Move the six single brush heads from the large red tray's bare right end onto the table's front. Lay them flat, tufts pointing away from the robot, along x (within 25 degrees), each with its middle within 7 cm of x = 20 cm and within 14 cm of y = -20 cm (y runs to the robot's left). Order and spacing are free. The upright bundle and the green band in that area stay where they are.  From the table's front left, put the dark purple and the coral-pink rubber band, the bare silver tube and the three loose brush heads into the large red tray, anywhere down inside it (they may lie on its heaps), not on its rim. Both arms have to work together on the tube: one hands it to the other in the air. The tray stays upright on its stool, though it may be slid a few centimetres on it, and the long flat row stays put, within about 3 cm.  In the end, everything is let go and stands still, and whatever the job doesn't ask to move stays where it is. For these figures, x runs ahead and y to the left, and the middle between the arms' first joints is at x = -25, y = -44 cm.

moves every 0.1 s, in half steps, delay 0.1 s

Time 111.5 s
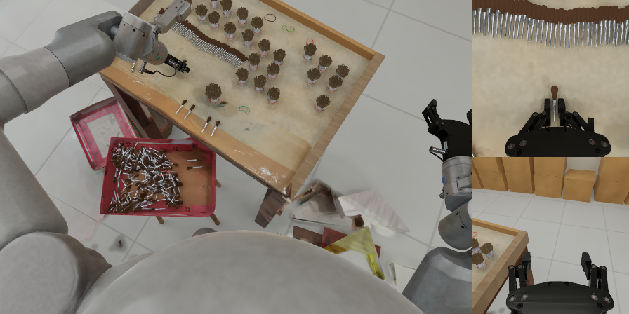C571 R611649326527526593596499472070e570676204 L464699385521591536586500449008e404608303

hold
hold
hold
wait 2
L500502498500500500496
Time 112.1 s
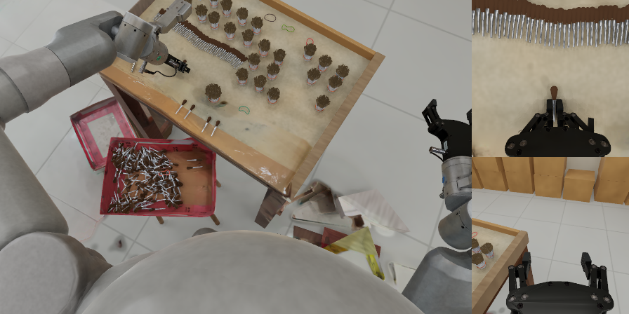C571 R611649326527526593596499472070e570676204 L464699385521591536586500449005e405608304

L500504498
hold
hold
L497488497
L494474493
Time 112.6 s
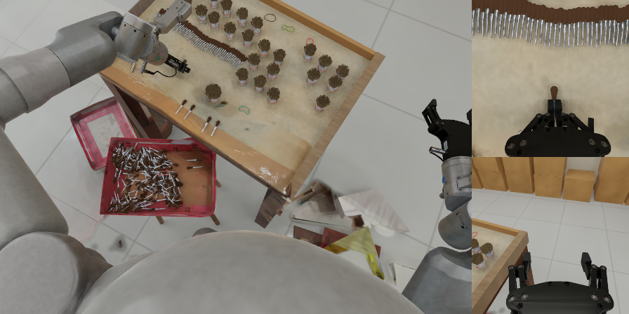C571 R611649326527526593596499472070e570676204 L464699384521591536586500448002e404608303

L491448488
L493430485
L497448495
L503476503
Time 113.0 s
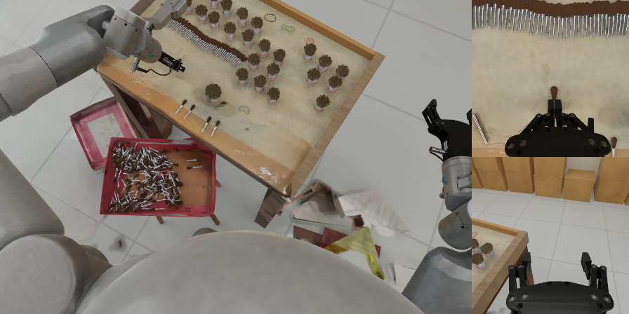C571 R611649326527526593596499472070e570676204 L462692381521591535586500448002e401606300

L503492503
L503492503
L503492503
L503492503
L502494502
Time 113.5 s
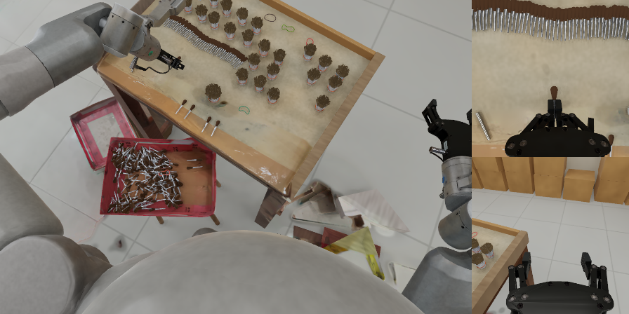C571 R611649326527526593596499472070e570676204 L462690381521591536586500448002e400606300

hold
hold
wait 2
L490498482500506500500
L479496462500514500500
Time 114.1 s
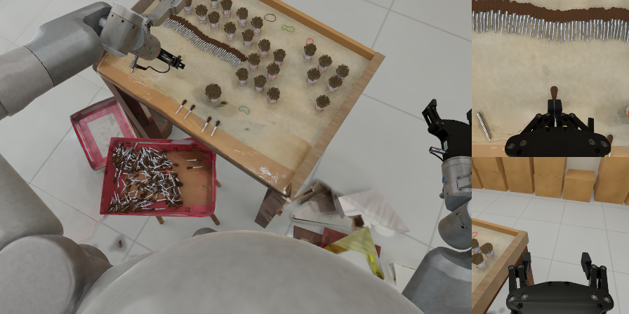C571 R611649326527526593596499472070e570676204 L462689381522591536585500448002e399606298

L467498444500520498500
L464498436498524498500
L463498434498522500500
L465500436500522500500
